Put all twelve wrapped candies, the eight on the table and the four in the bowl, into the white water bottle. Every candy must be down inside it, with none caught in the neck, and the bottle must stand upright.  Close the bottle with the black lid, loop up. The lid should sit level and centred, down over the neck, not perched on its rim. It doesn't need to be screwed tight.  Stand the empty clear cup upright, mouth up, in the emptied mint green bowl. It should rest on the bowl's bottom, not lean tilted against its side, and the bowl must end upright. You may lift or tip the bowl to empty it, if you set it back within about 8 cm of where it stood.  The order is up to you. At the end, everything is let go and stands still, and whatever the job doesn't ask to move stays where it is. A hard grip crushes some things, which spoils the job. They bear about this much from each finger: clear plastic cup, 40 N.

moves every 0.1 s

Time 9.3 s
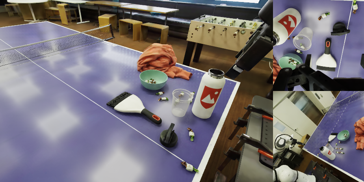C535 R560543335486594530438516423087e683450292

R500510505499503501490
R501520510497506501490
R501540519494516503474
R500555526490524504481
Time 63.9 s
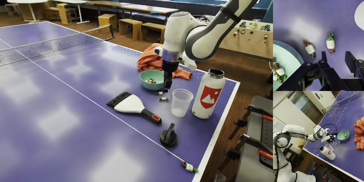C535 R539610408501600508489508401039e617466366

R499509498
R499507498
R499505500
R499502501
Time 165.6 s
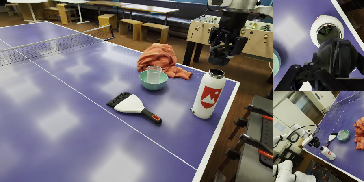C535 R580558384501600502524501403068e648443298

R520519513498501501490
R507517505
R499512502499498502490
R496507502499497502490
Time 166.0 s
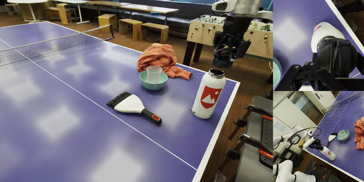C535 R585562385502600501521500402068e648443299

R495504503499497502490
R495503503499497502490
R495503503499497502490
R495503502499498502490
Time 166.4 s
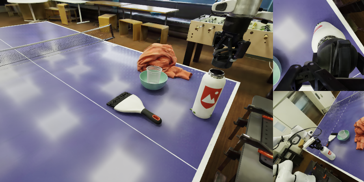C535 R584562385501600501523501403068e648443300

R496502501
R497501501
R498500501
R498499500
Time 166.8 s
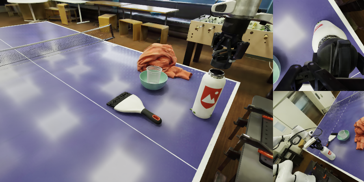C535 R584563386500600500524500403068e647442301

R498498500
R498498500
R499498500
hold
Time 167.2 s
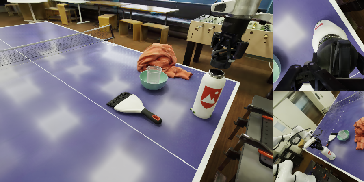C535 R583563386500600500524500403068e647442301

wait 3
R501509499
R501519499
R501524500
R501526500
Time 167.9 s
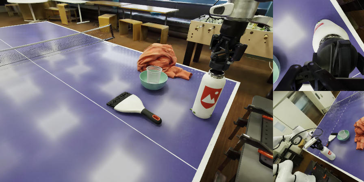C535 R583566386500600500524500403068e646442303

R502525499
R502523500
R503521500
R503520500
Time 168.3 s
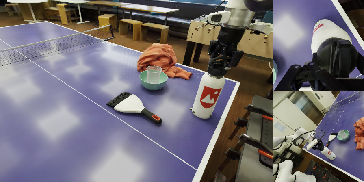C535 R583571386499600499524499403068e645441308

R503515500
R503511500
R503507500
R503505500
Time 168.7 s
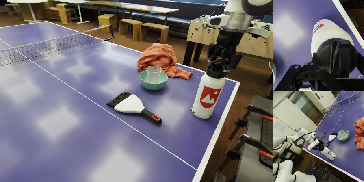C535 R582573386499600498524498403068e644441310

R503504500
R504504500
R504504500
R503503500
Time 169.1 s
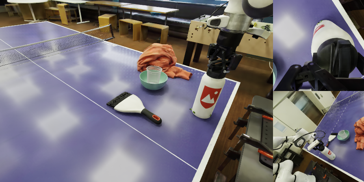C535 R583574386499600500524500403068e644441310

R502502499
R501502498
R501502498
R501502498
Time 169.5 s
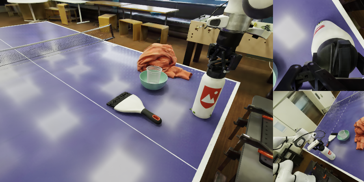C535 R583574386500600500524500403068e644441310

R502502499
R502502499
R502502499
R502502499
R502502499
R502502499500500500520
R502502499500500500520
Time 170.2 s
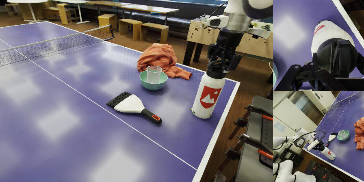C535 R583574386500600500523500403071e644441310

R502502499500500500520
R501501499499500500513
R499498500
R498497501
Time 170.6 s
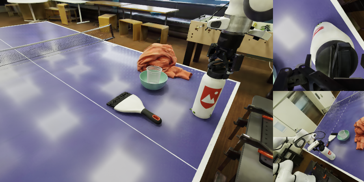C535 R584575386500600500523500403087e644441310

R498497501
R498497501
R498497501
R498497501
R498498501
hold
R500492499
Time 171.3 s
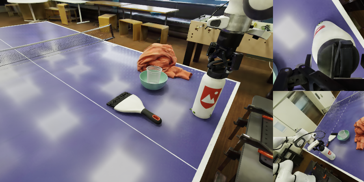C535 R583574386500600500523500403087e644441310

R500484499
R500467499
R501451500
R502441499
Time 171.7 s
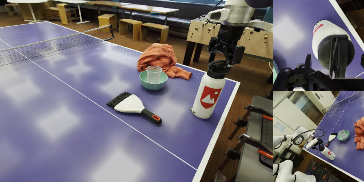C535 R583569386501600498522498403087e645441308

R502437498
R503447497502498501500
R503458496
R503476496
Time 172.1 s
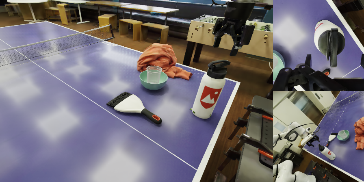C535 R583552387501600500522499402087e649443297

R502489496
R501497497
R500500497
R500500497
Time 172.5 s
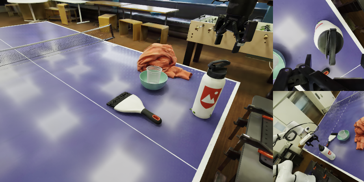C535 R583549386501600500523500403087e650444295

R500500497
hold
hold
R502500500
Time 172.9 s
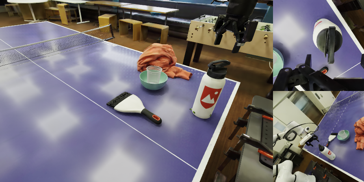C535 R583549386500600499524499403087e650444295

R503500500
R503501501
R503501501
R502501501
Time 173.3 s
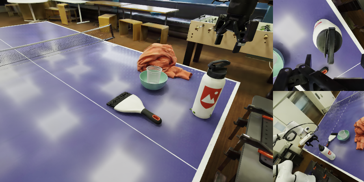C535 R583549386500600499524499403087e650444294

hold
hold
hold
hold
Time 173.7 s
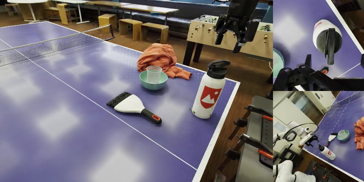C535 R583549386500600499524499403087e650444294

hold
hold
hold
hold
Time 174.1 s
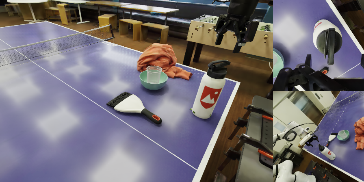C535 R583549386500600499524499403087e650444294

hold
hold
hold
hold
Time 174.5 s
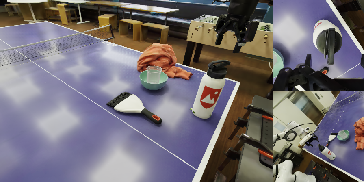C535 R583549386500600499524499403087e650444294

done
